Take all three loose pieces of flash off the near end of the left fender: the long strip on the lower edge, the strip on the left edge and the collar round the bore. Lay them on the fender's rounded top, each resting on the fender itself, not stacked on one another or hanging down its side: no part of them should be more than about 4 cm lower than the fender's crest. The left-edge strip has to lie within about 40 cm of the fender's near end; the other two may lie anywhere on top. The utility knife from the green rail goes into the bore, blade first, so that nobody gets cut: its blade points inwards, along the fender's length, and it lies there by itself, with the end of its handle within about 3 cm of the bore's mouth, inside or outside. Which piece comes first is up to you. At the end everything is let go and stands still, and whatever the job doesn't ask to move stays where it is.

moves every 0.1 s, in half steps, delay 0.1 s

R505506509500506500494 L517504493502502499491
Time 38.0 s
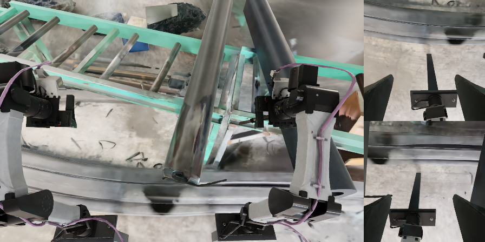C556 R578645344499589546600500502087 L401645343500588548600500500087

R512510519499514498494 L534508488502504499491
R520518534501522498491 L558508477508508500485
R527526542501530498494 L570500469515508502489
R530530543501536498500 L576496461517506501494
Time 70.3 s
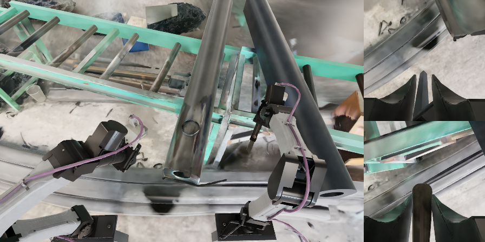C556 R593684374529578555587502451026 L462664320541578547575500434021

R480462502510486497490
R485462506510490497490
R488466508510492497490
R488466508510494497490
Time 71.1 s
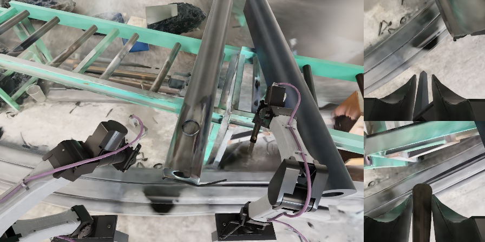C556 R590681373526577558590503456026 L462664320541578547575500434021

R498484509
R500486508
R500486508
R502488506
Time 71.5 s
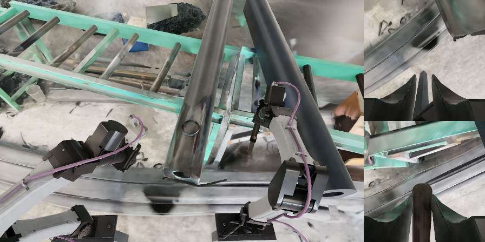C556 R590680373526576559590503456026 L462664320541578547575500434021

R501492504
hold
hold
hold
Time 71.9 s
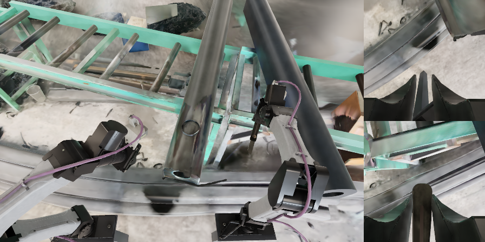C556 R590679374526576560590504456026 L462664320541578547575500434021

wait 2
R480492481501484502490
R458484464502468501490
R440480447503454503490
R431492435499446504490
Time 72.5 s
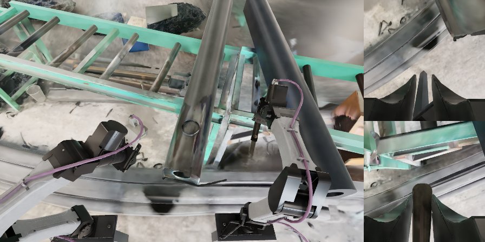C556 R586673371520572566594505466026 L462664320541578547575500434021

R428510432495442506490
R426520432493440506490
R424520433493440506490
R424518433497440505490
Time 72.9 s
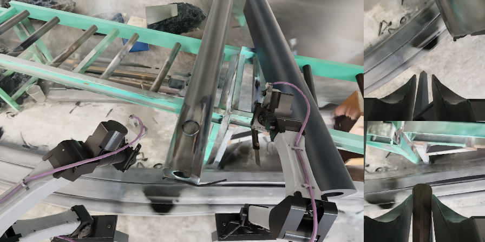C556 R577669361500571570599507493026 L462664320541578547575500434021

R422516433500438506490
R423518431498438507490
R423520431498438507490
R423520431500438506490
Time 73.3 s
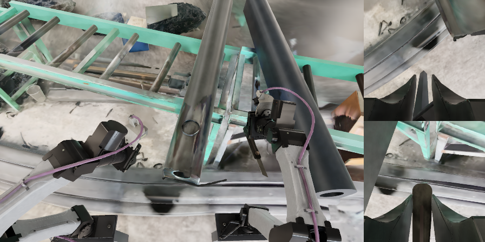C556 R566666350479569570597508521026 L462664320541578547575500434021

R423520429500440506490
R423520429502440506490
R425520428502440508490
R427522428500440508490
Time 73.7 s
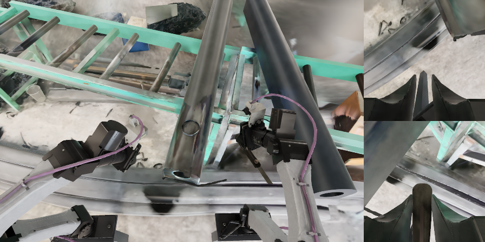C556 R556664339460565564587507548026 L462664320541578547575500434021

R428522427500440508490
R428520427500440508490
R430520427502440508490
R432520426502440508490
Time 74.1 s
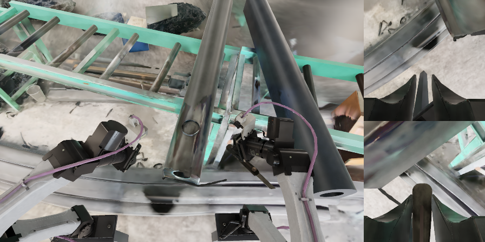C556 R546663328442562552570506572026 L462664320541578547575500434021

R436522425500440508490
R438520424501442510490
R440520426501442510490
R440520424501442510490
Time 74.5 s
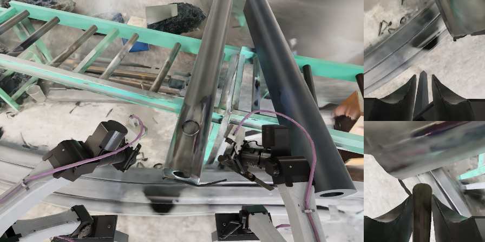C556 R537662316428559536546502589026 L462664320541578547575500434021

R444522425500444508490
R448524424498444509490
R451528427496446507490
R452530429495446506490
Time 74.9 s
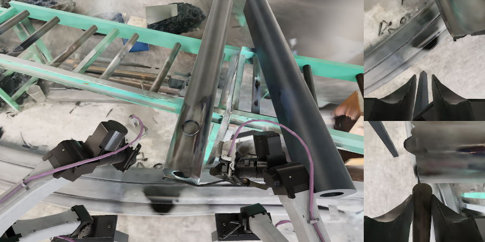C556 R529662304418555516518497598026 L462664320541578547575500434021

R454532428495446506490
R457536431495446504490
R457538433495448504490
R458538435497448503490
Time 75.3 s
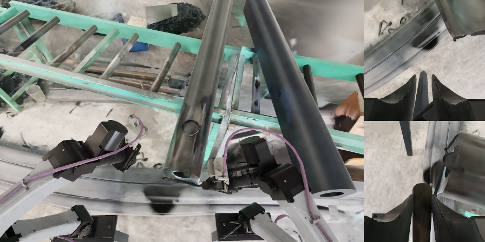C556 R522663293416554494488493599026 L462664320541578547575500434021

R459542433494450500490
R461544432495450497490
R461548432494450495490
R462554434496452493490
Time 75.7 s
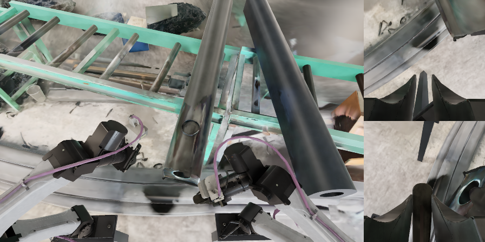C556 R515665282420552471459487590026 L462664320541578547575500434021

R462558434497452490490
R464560434499454490490
R464564434501454489490
R464566436503456489490
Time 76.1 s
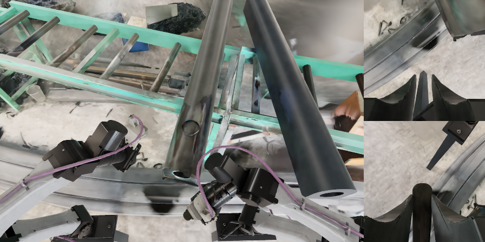C556 R508669271430553452436483574026 L462664320541578547575500434021

R462568436507456488490
R463568438509456487490
R464566448512456490490
R463558461513460494490
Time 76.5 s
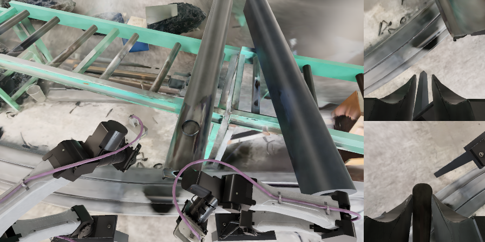C556 R501677261448559438418484555026 L462664320541578547575500434021

R467536472513468500490
R467526481512472505490
R471524486510474505490
R473526487509476503490
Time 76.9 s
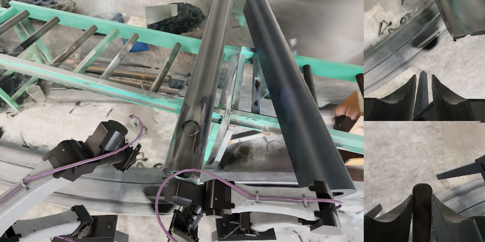C556 R496681257457563435410480540026 L462664320541578547575500434021

R478526488507480502490
R482524489504482501490
R488520493502488499490
R488520493501488498490
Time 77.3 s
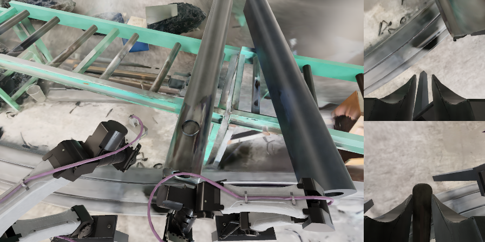C556 R493683256461565434408476531026 L462664320541578547575500434021

R489522491503488497490
R488524489503486497490
R493524492503488495490
R496522495501492496490
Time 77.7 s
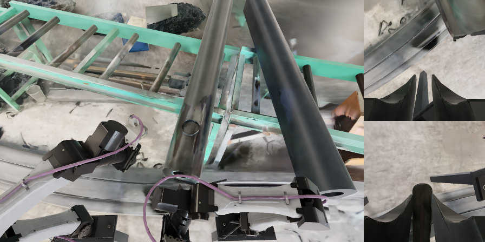C556 R491684255464566434407474525026 L462664320541578547575500434021

R501518496498496494490
R503518497498498494490
R503518497498498492490
R503518497498498492490
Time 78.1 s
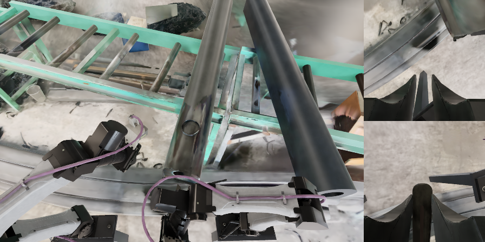C556 R491684255464566434407473524026 L462664320541578547575500434021

R503516497496498495490
R503508497
R503504497
R503504497
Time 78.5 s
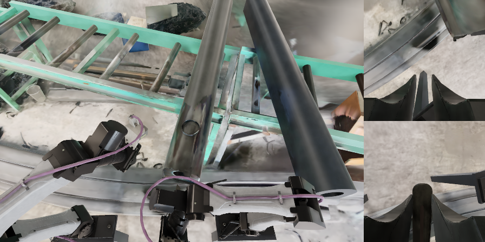C556 R491686255466566434406475523026 L462664320541578547575500434021

R503504497
R504504499
R504504499
R504506499
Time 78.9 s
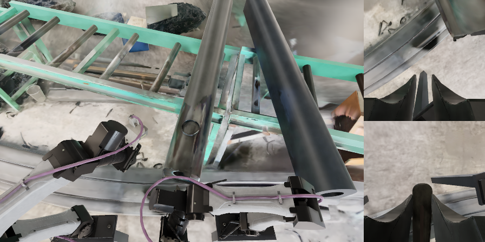C556 R491686254466566433406475523026 L462664320541578547575500434021

R504506499
R502506501
R502506501
R502504501
hold
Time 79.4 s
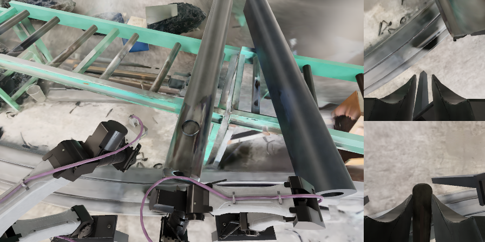C556 R491686254467566432406476523026 L462664320541578547575500434021

hold
hold
R503502510
R506502519
R511502545
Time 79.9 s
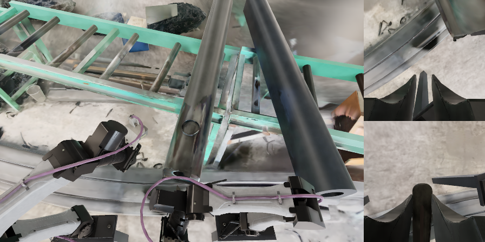C556 R492686255467566432406476523026 L462664320541578547575500434021

R514502569
R512496582504498505490
R502486585507496510490
R489474562510494518490
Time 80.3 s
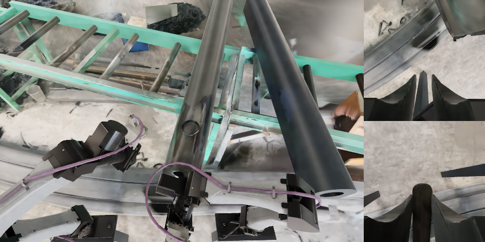C556 R498690266470568433405485526026 L462664320541578547575500434021

R482474551522496517490
R488478545532498509490
R494482550544506501490
R497484553551510497490
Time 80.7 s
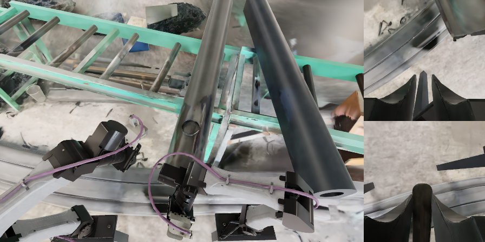C556 R497689273469573439405479523026 L462664320541578547575500434021

R499480552557514496490
R499476552559518495490
R498476557561520494490
R497472566563524496490
